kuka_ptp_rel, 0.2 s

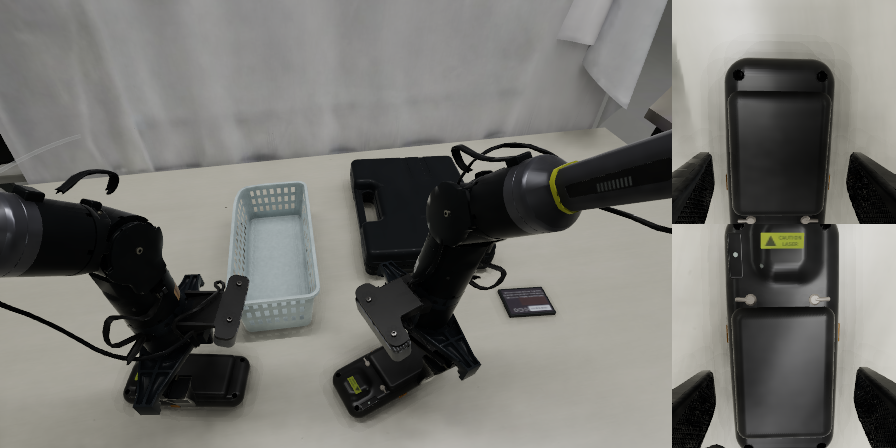R joints 24 101 -48 16 43 -101, 237 -150 51, -6 16 -98, 92 40 1, 75. L joints -34 103 -52 -8 43 68, 236 116 51, -1 -9 -100, -99 12 0, 74. Camera -13 -37 516, 72 -6 -69, -9 -100 0

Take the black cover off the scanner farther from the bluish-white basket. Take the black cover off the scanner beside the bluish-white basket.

R: PTP_REL {A1 0.02, A2 1.00, A3 0.47, A4 0.48, A5 -1.41, A6 -0.58}
R: GRIP(73.8)
L: PTP_REL {A1 -0.09, A2 0.95, A3 0.35, A4 -0.18, A5 -1.27, A6 0.16}
L: GRIP(73.7)
